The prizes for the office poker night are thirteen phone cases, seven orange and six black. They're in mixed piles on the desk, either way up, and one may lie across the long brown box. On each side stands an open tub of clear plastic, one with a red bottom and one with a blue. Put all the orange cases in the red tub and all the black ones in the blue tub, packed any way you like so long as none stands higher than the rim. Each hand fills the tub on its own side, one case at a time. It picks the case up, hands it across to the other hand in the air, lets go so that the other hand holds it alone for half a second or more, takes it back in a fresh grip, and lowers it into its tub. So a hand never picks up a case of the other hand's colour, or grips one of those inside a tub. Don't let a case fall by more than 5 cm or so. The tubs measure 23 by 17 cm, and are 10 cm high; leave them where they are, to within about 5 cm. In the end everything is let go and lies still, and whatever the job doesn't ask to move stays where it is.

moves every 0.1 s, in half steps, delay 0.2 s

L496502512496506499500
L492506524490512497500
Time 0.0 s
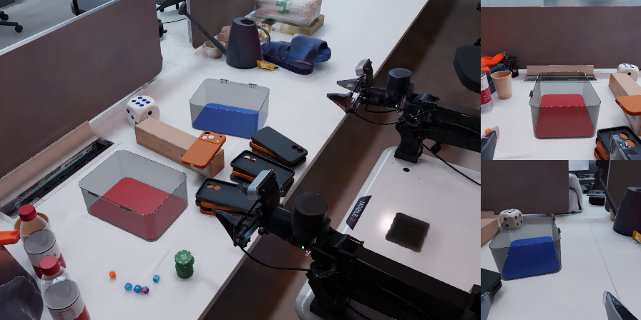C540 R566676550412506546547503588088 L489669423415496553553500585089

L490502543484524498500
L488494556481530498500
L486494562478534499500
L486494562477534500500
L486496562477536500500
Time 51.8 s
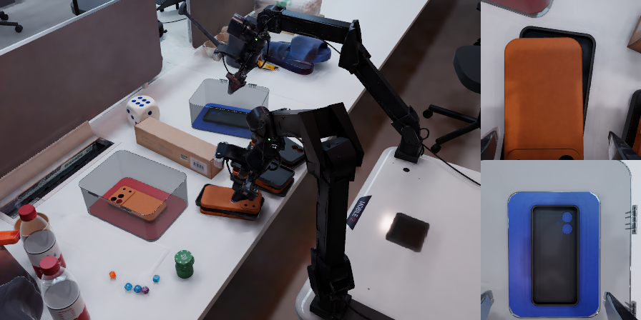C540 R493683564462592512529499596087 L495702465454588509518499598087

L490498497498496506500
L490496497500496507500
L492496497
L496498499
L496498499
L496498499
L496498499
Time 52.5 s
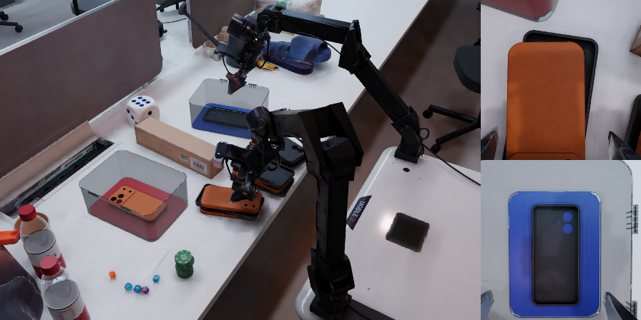C540 R493683563462592512529500596087 L493702465451587508517500599087

hold
hold
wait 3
L508492496
L518482493
L528486489
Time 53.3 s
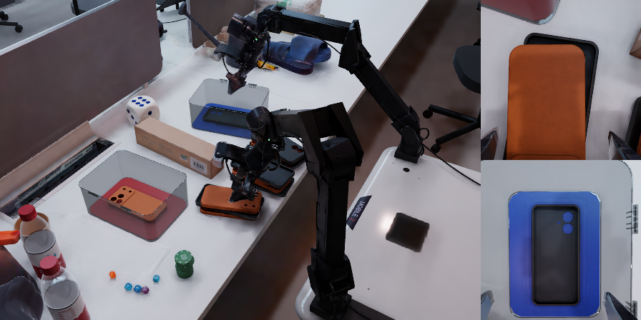C540 R493683563462592512529500596087 L494701464451587508516500599087

L534498485499498502500
L532506484
L528508486502498501500
L517504490
L510506497
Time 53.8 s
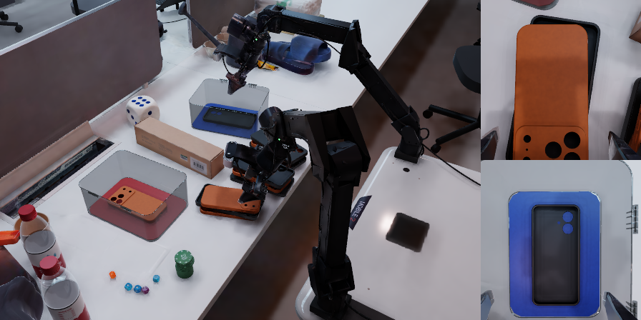C540 R493683563462592512529500596087 L501701462450586508516499599087

L506510499
L506508499
L503510500
L502512501
L502510501
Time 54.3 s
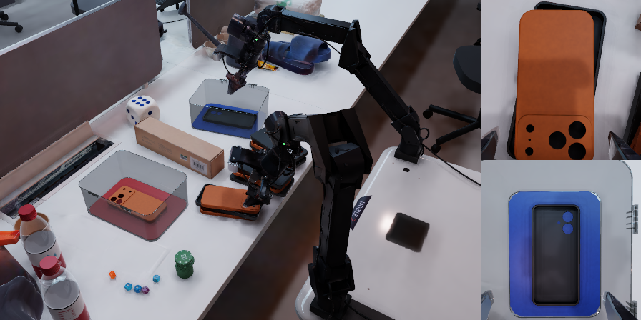C540 R493683563462592512529500596087 L502703461449586509515498599087

L502512501
L501516498
L501512498
L500506500
hold
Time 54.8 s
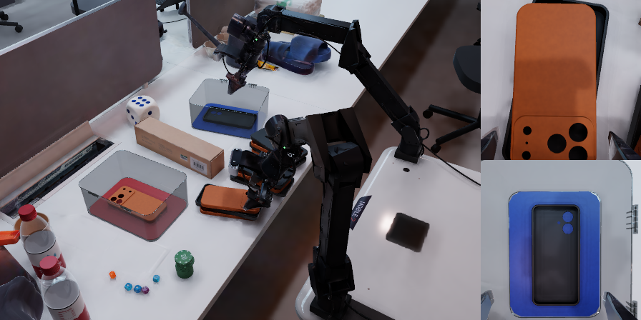C540 R493683563462592512529500596087 L502705461449586509515498599087

hold
hold
hold
hold
hold
hold
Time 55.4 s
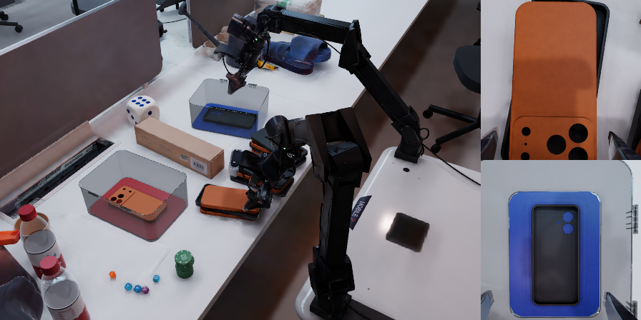C540 R493683563462592512529500596087 L502705461449586509515498599087

L500506500
L502512501
L500512500
L502512501
L502512501
L500510500
L499504502
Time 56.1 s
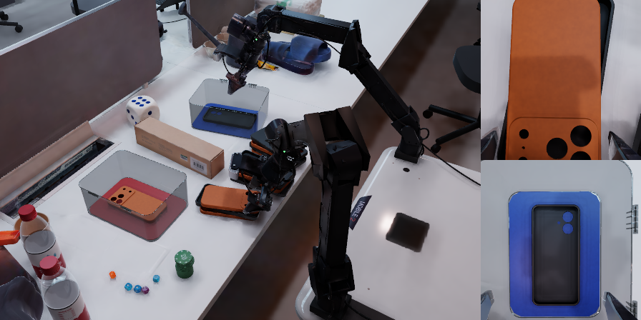C540 R493683563462592512529500596087 L502708461450586509515499599087

L500500503
hold
hold
R503496482493500500500 L500500500500500500474
R506490465486502502500 L500500500500500500474
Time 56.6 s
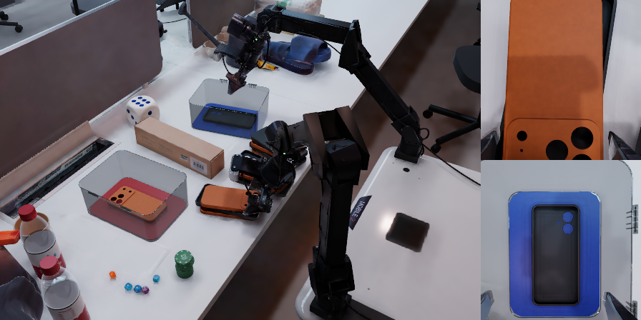C540 R493683563462592512529500596087 L502709461449586509515499599087

R508484446478502503500 L500486500500500500485
R508480439475504504500 L500472500500502500487
R512484437472504501500 L501446508506504499487
R512486437473504500500 L502430514510506497487
R512484437472504501500 L505440526520510490490
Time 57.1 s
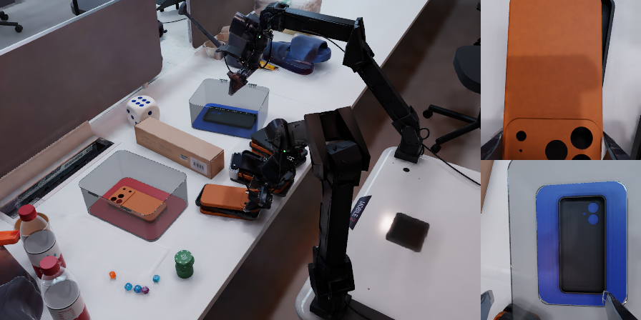C540 R494679552461592498531515594087 L502704461449586510515498599075

R512482437472504501500 L509458534528516486490
R511482436472504501500 L510466543534518485490
R511484436473504502500 L510466550535520486490
R511484436473504502500 L509466552536520485490
R507480438472504504500 L509464552538522486490
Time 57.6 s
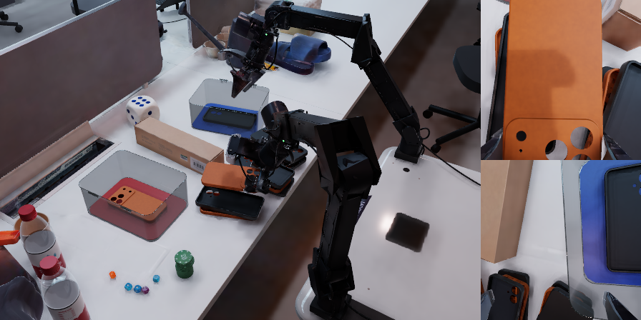C540 R497676537460589480534535587087 L503694469458585532523476594075

R507480438472504504500 L510462553540522487490
R507480438470504503500 L512460554540522487490
R505480439473504502500 L510458553540520487490
R505482444475502504500 L510458553540520487490
R505486454478502503460 L511458548537520488490
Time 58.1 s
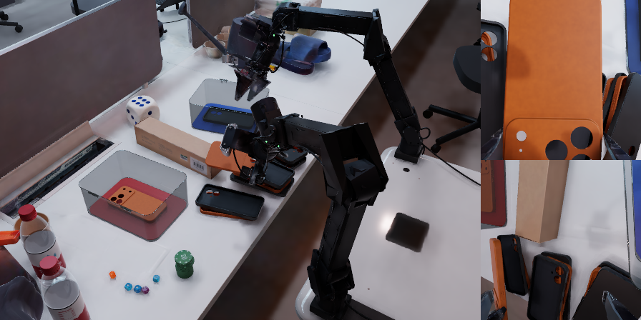C540 R500671522457582463536553577087 L504687479474576559531449580075

R503488460480502503460 L511460546534520491490
R502488464483502502472 L509468534528516493490
R502488467486502502491 L508476526519512494490
R502492477490502503500 L505482516512508497490
R500494483492500501500 L504486511508506499490
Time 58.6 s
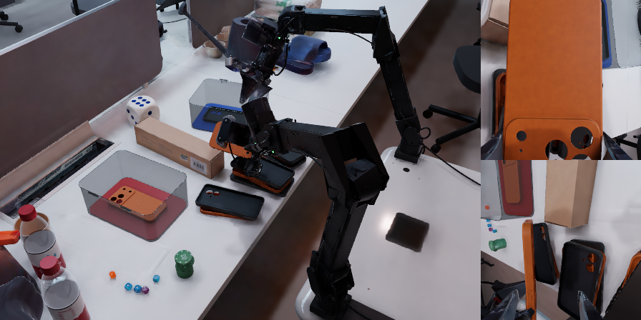C540 R501668512455576453537564567045 L505682486486564575533431565075

R499494484492500501500 L503486510507504500490
R501498488494500501500 L504488508506504499490
R500496487494500501500 L504488508506504499490
R501494486493500502500 L504490508504504501490
R501496488493500502500 L504490508504504501490
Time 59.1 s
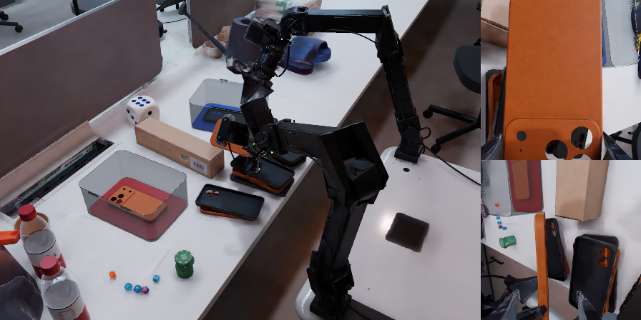C540 R501667510455574450538566564045 L505681487487563576533431564075

R500496487493500502500 L504488508504504501490
R501496486493500502500 L504488508506502499490
R500496487 L504488508506502499490
R499496494 L502488507504502501490
L502488507506504502490
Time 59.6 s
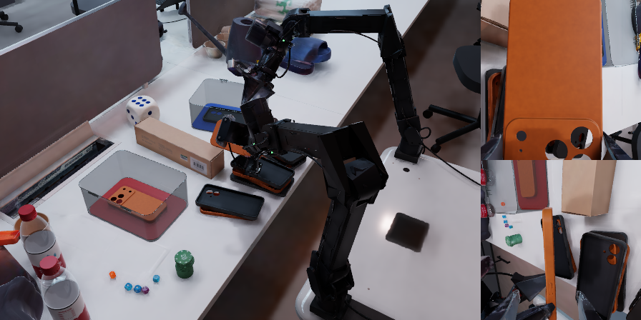C540 R502666507454571447538569561045 L506682487487564576533430564075

L502488507506504502490
L504488508506504502490
L504488508504504501490
L504488508504504501490
L502488507504504501490
